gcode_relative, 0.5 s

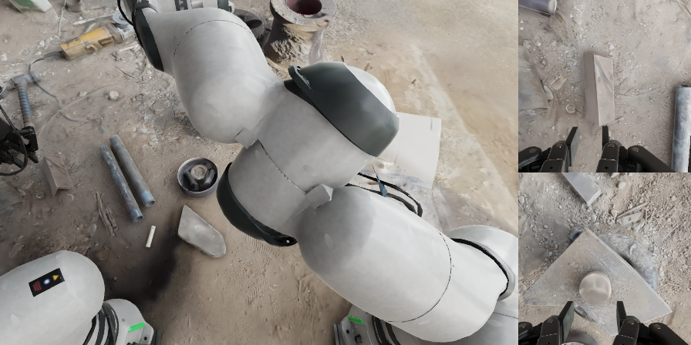R 613 102 188, 0 -1 -100, 9 -100 1, 49. L 390 557 135, 0 0 -100, 50 -87 0, 29. Camera -1 3 759, 49 -5 -87, -3 -100 4

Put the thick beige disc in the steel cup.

T1 G91 G1 X7.5 Y0.6 Z-28.6 A0.3 B0.1 C0.0 S68.3
T2 G91 G1 X0.0 Y0.0 Z0.0 A0.0 B0.0 C0.0 S29.2
